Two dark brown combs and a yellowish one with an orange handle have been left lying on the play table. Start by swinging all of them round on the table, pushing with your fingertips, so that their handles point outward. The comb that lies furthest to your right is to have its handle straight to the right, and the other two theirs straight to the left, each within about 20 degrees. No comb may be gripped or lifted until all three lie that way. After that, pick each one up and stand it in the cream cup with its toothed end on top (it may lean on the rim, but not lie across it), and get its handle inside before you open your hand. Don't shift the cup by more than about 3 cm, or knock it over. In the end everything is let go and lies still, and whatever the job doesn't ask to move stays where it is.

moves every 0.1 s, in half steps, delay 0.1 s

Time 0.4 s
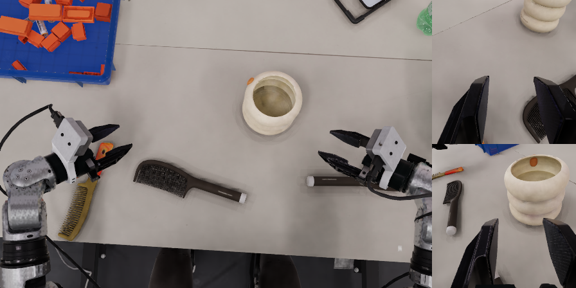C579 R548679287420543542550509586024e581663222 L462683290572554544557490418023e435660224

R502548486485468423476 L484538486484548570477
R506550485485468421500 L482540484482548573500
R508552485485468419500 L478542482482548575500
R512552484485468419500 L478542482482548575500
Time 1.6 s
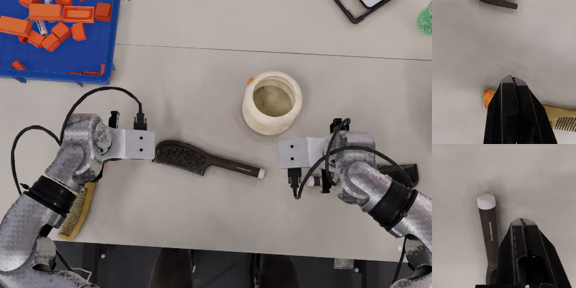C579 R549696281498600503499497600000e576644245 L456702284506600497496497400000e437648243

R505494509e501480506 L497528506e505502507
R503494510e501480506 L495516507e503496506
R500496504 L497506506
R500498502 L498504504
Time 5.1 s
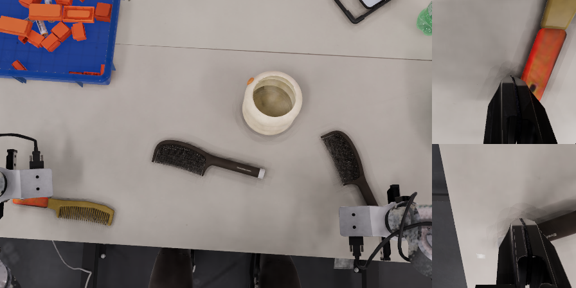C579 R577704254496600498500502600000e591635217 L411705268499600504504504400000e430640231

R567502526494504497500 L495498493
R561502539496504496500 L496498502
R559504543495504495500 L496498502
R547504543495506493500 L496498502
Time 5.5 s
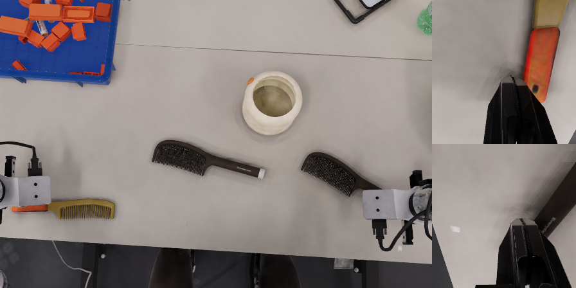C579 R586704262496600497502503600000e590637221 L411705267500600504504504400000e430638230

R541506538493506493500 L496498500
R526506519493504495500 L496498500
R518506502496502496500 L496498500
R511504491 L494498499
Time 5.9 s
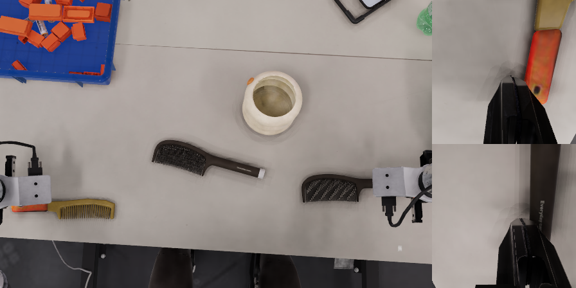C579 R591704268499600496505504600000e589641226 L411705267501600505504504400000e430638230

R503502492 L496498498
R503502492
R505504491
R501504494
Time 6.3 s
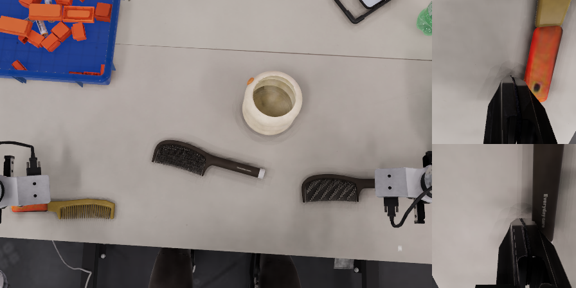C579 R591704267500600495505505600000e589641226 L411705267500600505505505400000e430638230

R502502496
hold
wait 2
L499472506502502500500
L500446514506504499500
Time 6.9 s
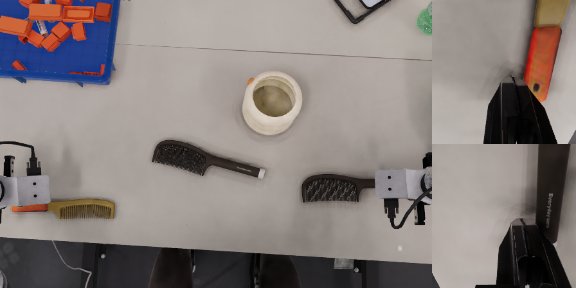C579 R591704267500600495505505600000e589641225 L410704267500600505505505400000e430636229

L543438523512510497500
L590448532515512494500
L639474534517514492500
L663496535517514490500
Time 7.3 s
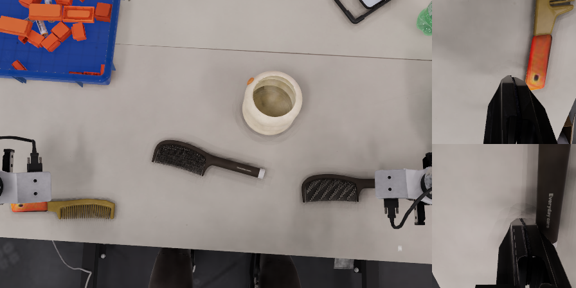C579 R591704267500600495505505600000e589641225 L420694271499599511499511401000e430627228

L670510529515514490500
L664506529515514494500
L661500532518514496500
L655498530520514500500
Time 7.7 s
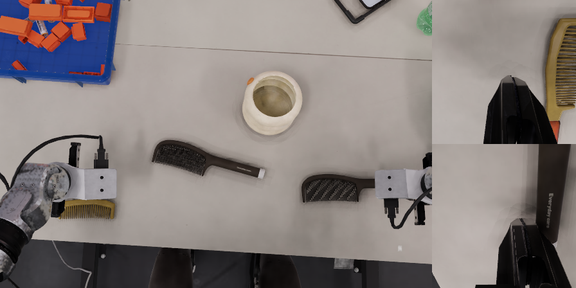C579 R591704267500600495505505600000e589641225 L450696274507598518492518402000e432630231

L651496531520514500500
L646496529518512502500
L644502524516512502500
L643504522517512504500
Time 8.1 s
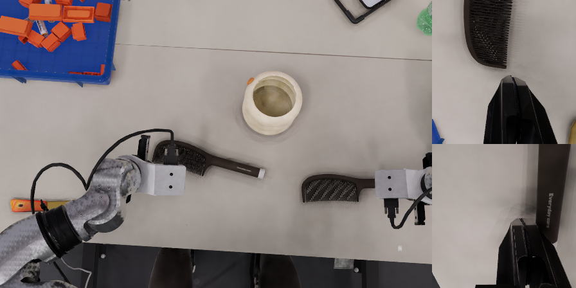C579 R591704267500600495505505600000e589641225 L478695280513595527484529405000e438647242

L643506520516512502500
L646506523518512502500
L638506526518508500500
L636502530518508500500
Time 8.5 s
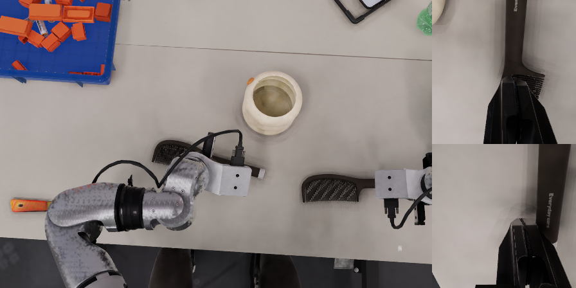C579 R591704267500600495505505600000e589641225 L505697283515593532477535409000e456655257

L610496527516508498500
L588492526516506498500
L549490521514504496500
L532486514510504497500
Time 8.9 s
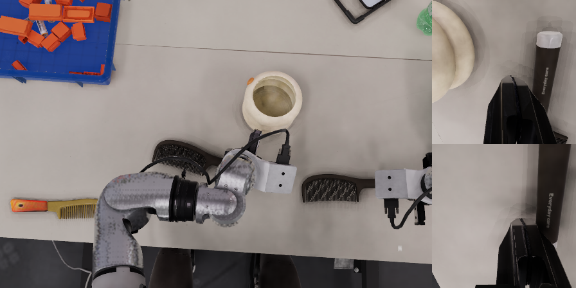C579 R591704267500600495505505600000e589641225 L519699285515592536474539412000e471657261

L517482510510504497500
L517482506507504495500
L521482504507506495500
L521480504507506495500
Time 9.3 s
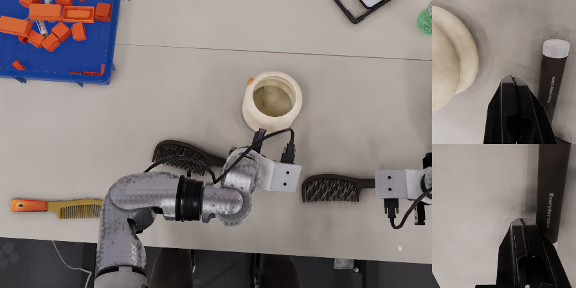C579 R591704267500600495505505600000e589641225 L519699286515591538474540412000e472657261

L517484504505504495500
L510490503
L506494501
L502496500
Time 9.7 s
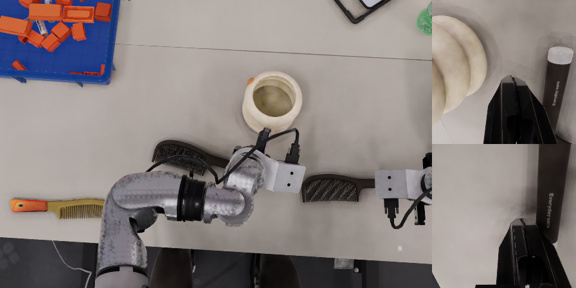C579 R591704267500600495505505600000e589641225 L521697287517590539474543413000e473657261

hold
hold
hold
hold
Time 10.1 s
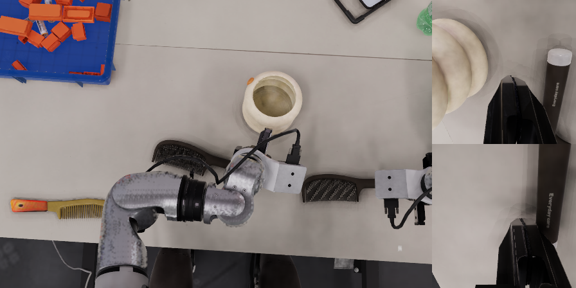C579 R591704267500600495505505600000e589641225 L521697287518590539474543414000e471656261

L477502507496508502500
L455504511493516505500
L431508514485526508500
L426514507479534509500
L444526502482530504500
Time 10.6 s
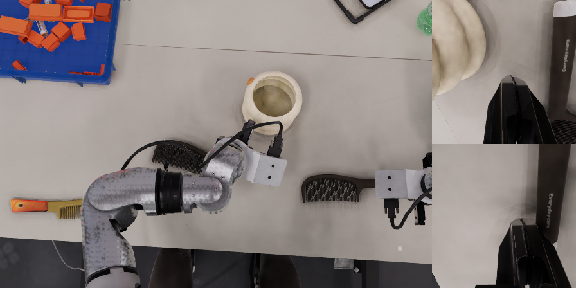C579 R591704267500600495505505600000e589641225 L512697290517592535465539415000e464655261

L466542498486522502500
L486540485484510504500
L487532477483500508500
L488520463479494510500
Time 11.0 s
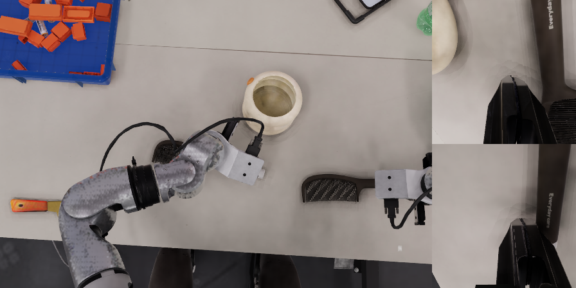C579 R591704267500600495505505600000e589641225 L505703290517595525454530416000e457654258

L487512457479494512500
L487506453481494512500
L488506451481496512500
L486506451481496510500
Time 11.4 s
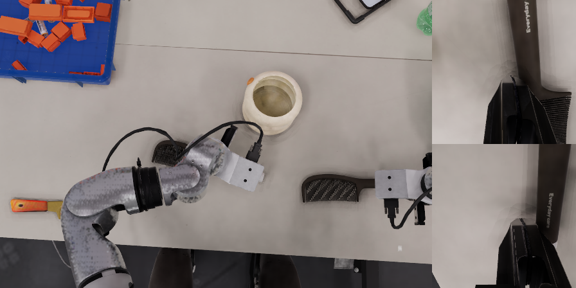C579 R591704267500600495505505600000e589641225 L503703283510598516455519413000e458654259

L486506451481496510500
L490506465487498508500
L494506481493498505500
L497506490
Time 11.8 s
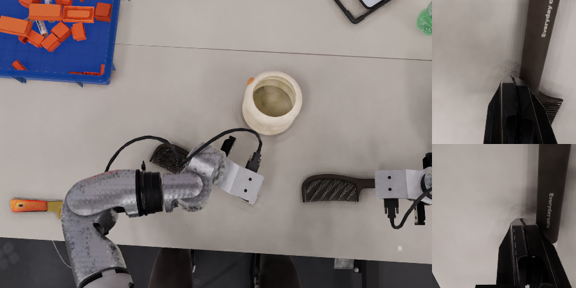C579 R591704267500600495505505600000e589641225 L502704279505599510456512411000e458653259

L499504492
L499504492
L499504492
L499504494
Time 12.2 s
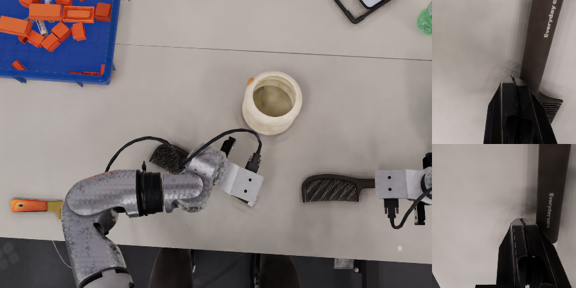C579 R591704267500600495505505600000e589641225 L502704278505599510456511411000e458653259

L500502496
hold
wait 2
L520500496498500500500
L541500493496500498500
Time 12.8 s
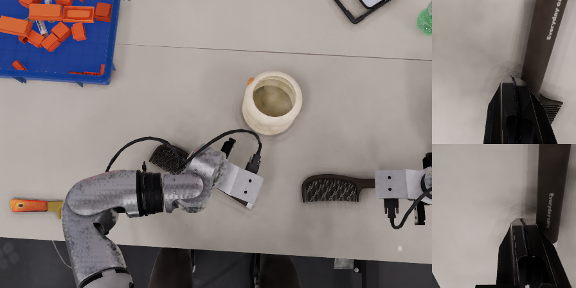C579 R591704267500600495505505600000e589641225 L502704277505600508456510411000e460654260

L560500481
L563502473496496498500
L554502465496496500500
L545500469496496500500
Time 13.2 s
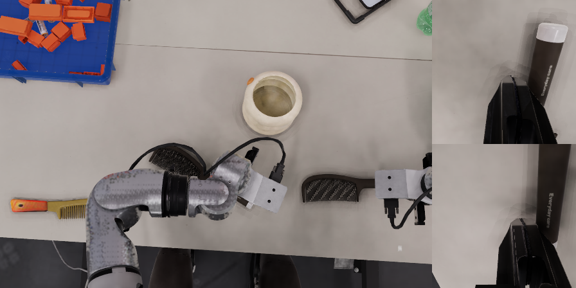C579 R591704267500600495505505600000e589641225 L515704271507600504455506411000e468656261

L514500464496498502500
L491500455496502502500
L466500450496504502500e476494501
L457500445494504501500e466496498
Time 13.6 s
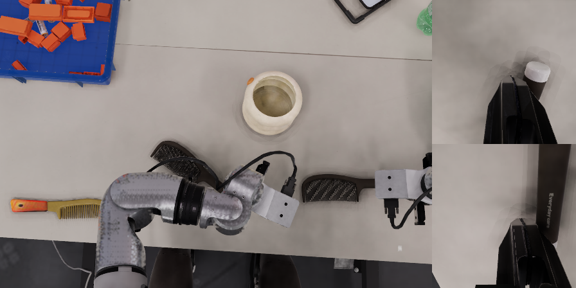C579 R591704267500600495505505600000e589641225 L515704264506600502454504411000e470656261

L443502446492500501500
L442500452492500501500
L433502463491492505500
L432500472489486507500
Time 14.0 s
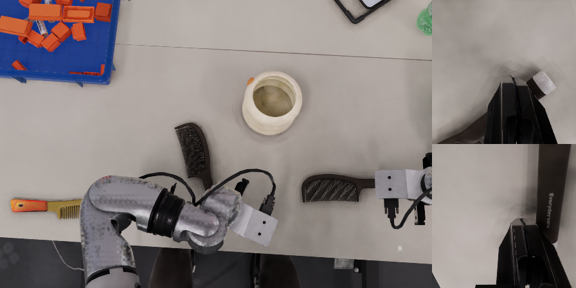C579 R591704267500600495505505600000e589641225 L505704256504600496455499410000e462656259

L430502486489480507500
L431500496489480505500
L433500512490482501500
L436498520490484499500
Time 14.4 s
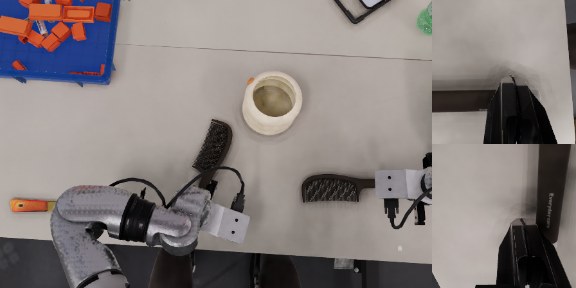C579 R591704267500600495505505600000e589641225 L491704256500600491468491406000e451654255

L443498533498490496500
L449498544504496496500
L456500555508498497500
L463500563508498499500
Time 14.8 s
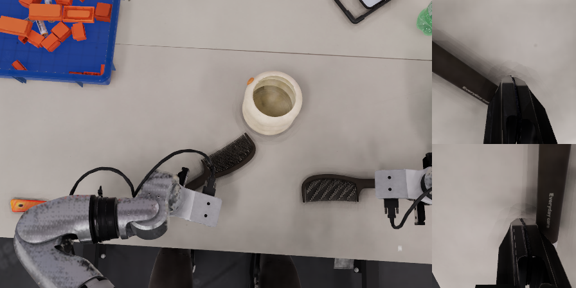C579 R591704267500600495505505600000e589641225 L481704262502600490472491404000e442650249

L473502560506496501500
L476502557504494504500
L486500538504496502500
L492500519
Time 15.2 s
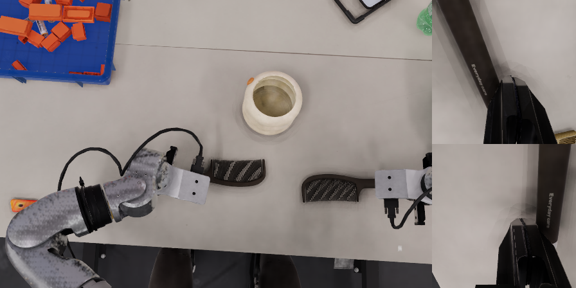C579 R591704267500600495505505600000e589641225 L478704271501600493474494404000e441648249

L496500504e500490502
L495500505
L494500501
L496502498
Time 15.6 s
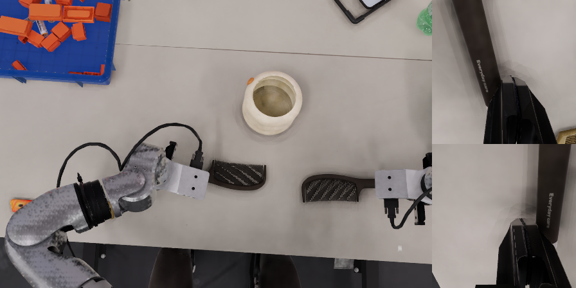C579 R591704267500600495505505600000e589641225 L478704272501600494474494404000e441647250

L496502500
hold
hold
hold
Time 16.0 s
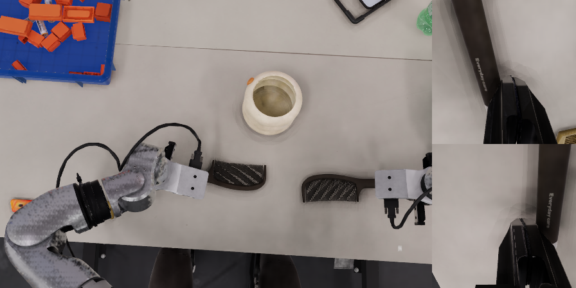C579 R591704267500600495505505600000e589640225 L477704272501600494474495404000e441647249

hold
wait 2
R499468494 L499468494502494502500
R498436486502496500500 L498436486504490502500
R449438508506494501540 L550438500508482501540
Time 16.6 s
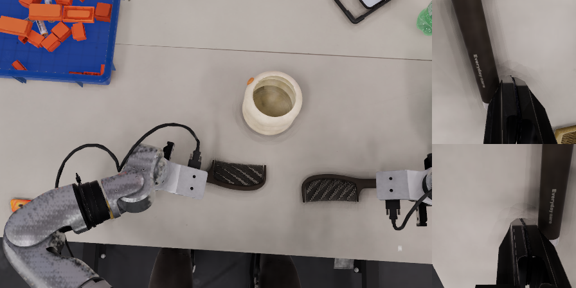C579 R593700265502600494505506600000e589639225 L476700271500600495478495403000e444646252

R393462535508490503540 L601462518508478499540
R382490542506492503536 L610490525506478501535
R409500535506496499516 L573504526505476505515
R456504517502500498505 L534508518505484505505
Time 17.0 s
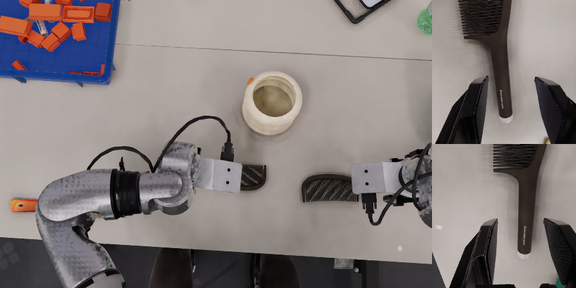C579 R576696271499600499500501600045e589638227 L494696274501600498488498401044e453647259

R481502508 L516502512504492504500
L499498510
R496498502 L505496507
R496498502 L505496505
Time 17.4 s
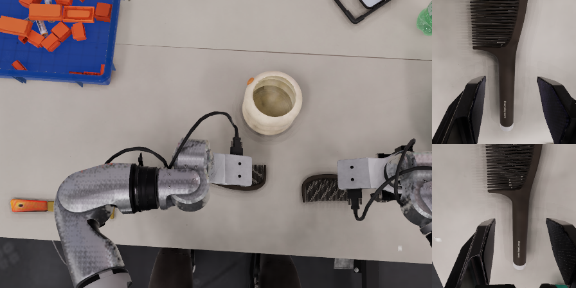C579 R574696272500600499501501600045e588639229 L495696274499600498492498400045e457647261

R496498502 L505496505
R498498504 L505496505
L502498504
hold
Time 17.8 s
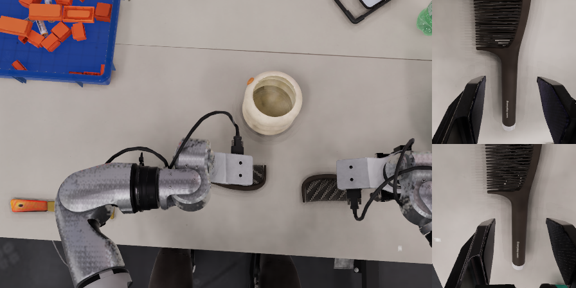C579 R573696272500600499500501600045e588639230 L495696275499600500492500400045e458648261

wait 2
L500524500
L500548500
L500554498
L500542502
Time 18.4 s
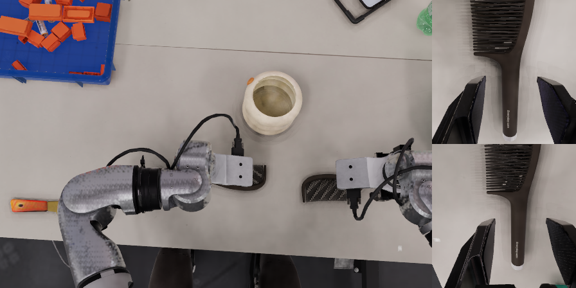C579 R573696272500600499500501600045e588639230 L495702275500600499491499400045e458651260

L500524502500500500460
L498512500500500500460
L498504498500500500468
L498504496500500500481
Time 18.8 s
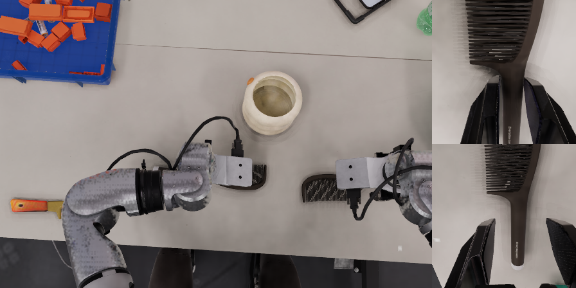C579 R573696272500600499500501600045e588639230 L496704276500600500491500400019e458653259

L498504496500500500481
L498504496498500500481
L498502498
L498502498
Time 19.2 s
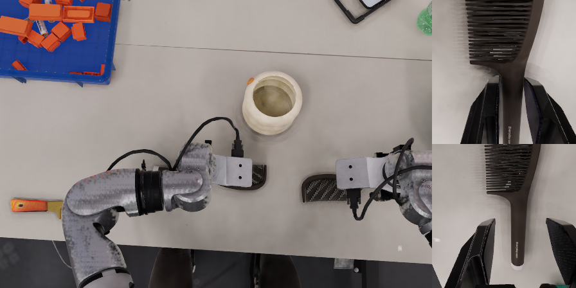C579 R573696272500600499500501600045e588639230 L496704276500600500491500400019e458653259

L498502496
L500502498
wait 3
L502474498502496496490
L502446500505492491490
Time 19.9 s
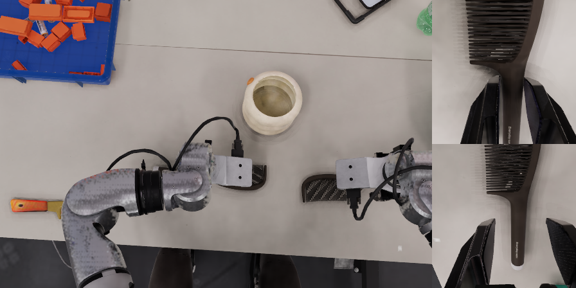C579 R573696272500600499499501600045e588639230 L495704276500600500492500400019e458652260

L516402514512482481490
L536370530521474469490
L546358547519468459490
L536402530515474472490
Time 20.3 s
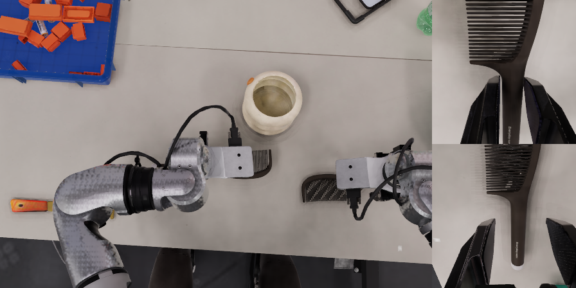C579 R573696272500600499499501600045e588639230 L499686279513599508506507400019e457645261

L538400534517470470490e499404512
L558396552521464469490e520402516
L585376559519460459490e543406521
L593386556524448445490
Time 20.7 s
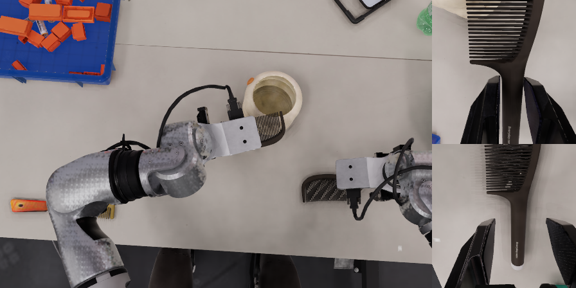C579 R573696272500600499500501600045e588639230 L504673289523594524524518405019e458638263

L582412549527442434490
L561442543526438433490
L558440550532436432490
L561442555535438434490
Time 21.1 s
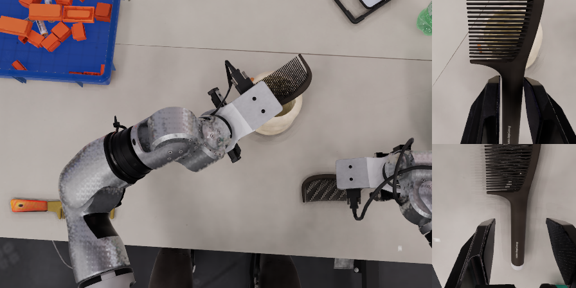C579 R573696272500600499500501600045e588639230 L516663298540577550563517424019e462640264

L563442557537438433490
L560442564539440437490
L554442568539438441490
L539450560535450452490
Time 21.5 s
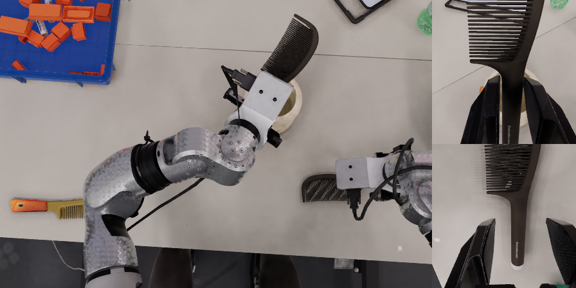C579 R573696272500600499500501600045e588639230 L528658307541550576588501452019e468649263

L528462549528460465490
L510472531518476480490
L506478513511488491490
L500482504508498497490
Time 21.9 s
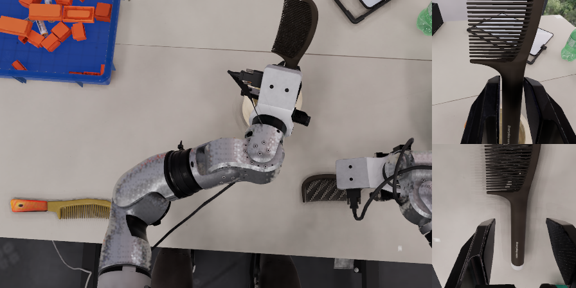C579 R573696272500600499500501600045e588639230 L530655313532537587595491469019e475654263

L504486500506500497490
L506486499
L506484499
L506486499
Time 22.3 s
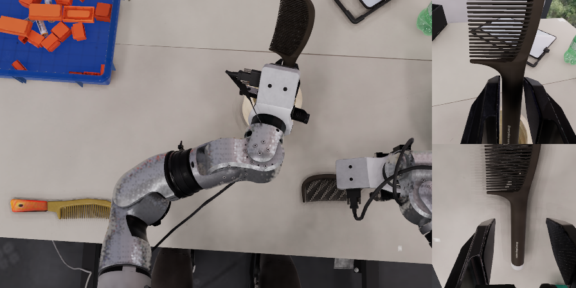C579 R573696272500600499500501600045e588639230 L530655313532536588595491470019e475654263

L506488499
L504492500
L502494500
hold
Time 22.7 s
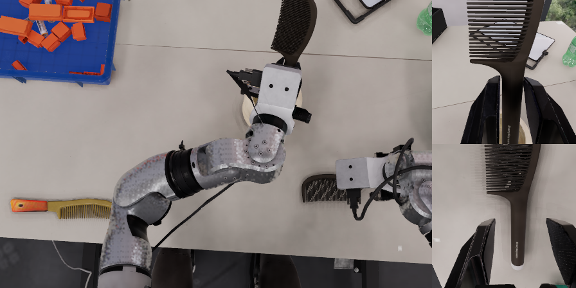C579 R573696272500600499500501600045e588639230 L531653313532535588595491469019e475653263

hold
hold
hold
L496510498483502506490
L493520495467504512490
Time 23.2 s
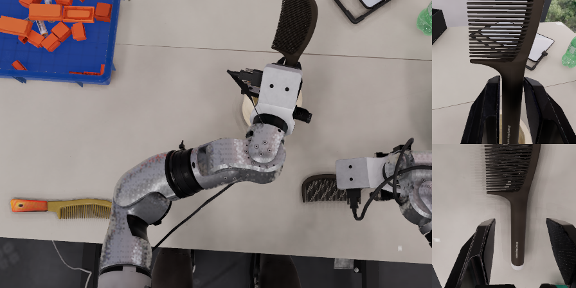C579 R573696272500600499500501600045e588639230 L531653313533535588594491468019e475653263

L489550495463504512490
L487576495467502512490
L492596497481500506490
L496608498488500503490
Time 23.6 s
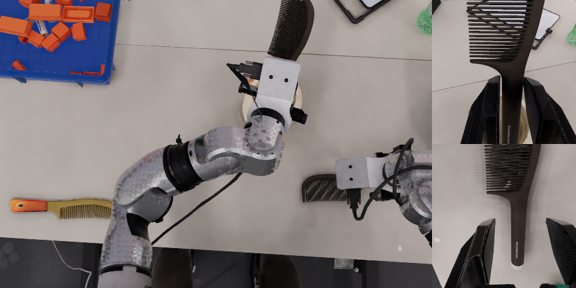C579 R573696272500600499500501600045e587639230 L529663312531553579595491469019e475653263

R504524500e498496504 L500596500
R506548501e497508506 L498576502
R505556495 L498556502
R503550494 L498550500
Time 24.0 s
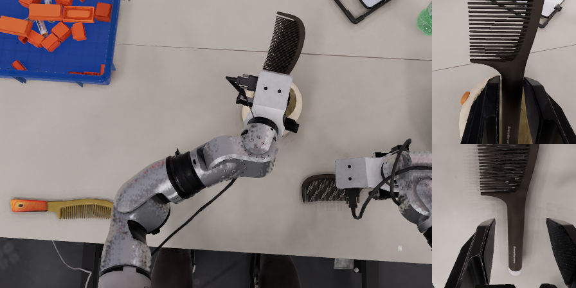C579 R574701273501600500499500600045e587640231 L529677312531554578595491469019e474659260

R504528496500500500460 L500532500
R502514496500500500460 L500518500
R502504498500500500468 L498510498
R502504496498500500482 L498508498
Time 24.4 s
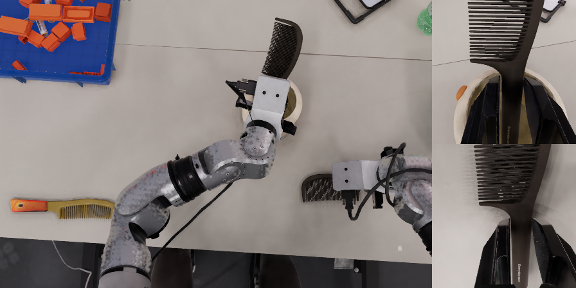C579 R574704273500600500500500600019e587642231 L529680313531554578595491469019e474661259

R504504496498500500482 L498508498
R502504496498500500482 L498508498
R502504496 L498508498
R502504496 L498506498
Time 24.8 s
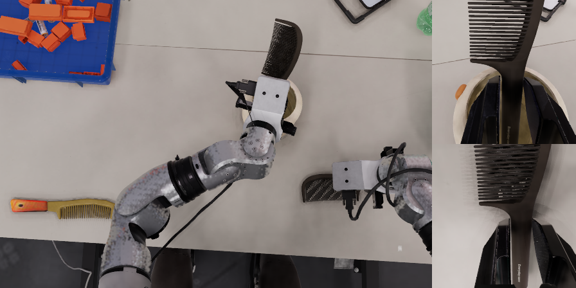C579 R574704273500600500499500600019e587642231 L529681312531554578595491469019e474661259

R502504496
R502502496
R502502498
hold
